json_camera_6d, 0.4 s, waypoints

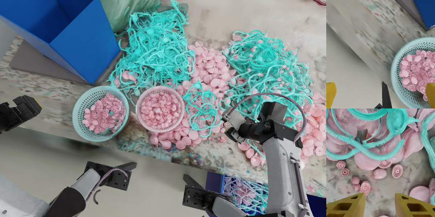R 289 84 649, -16 3 99, 71 -69 14, 29. L -434 22 455, -24 -13 96, 83 -53 14, 94. Camera 752, 0 -28 -96
{"right": {"position": [0.289, 0.084, 0.649], "rotation": [-0.687, -0.721, -0.091, 0.709, -0.692, 0.138], "gripper": 0.029}, "left": {"position": [-0.434, 0.022, 0.455], "rotation": [-0.494, -0.837, -0.236, 0.834, -0.533, 0.142], "gripper": 0.094}}

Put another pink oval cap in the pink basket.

{"right": {"position": [0.300, 0.101, 0.690], "rotation": [-0.661, -0.736, -0.146, 0.720, -0.677, 0.152], "gripper": 0.029}, "left": {"position": [-0.434, 0.022, 0.455], "rotation": [-0.493, -0.837, -0.236, 0.835, -0.532, 0.142], "gripper": 0.094}}
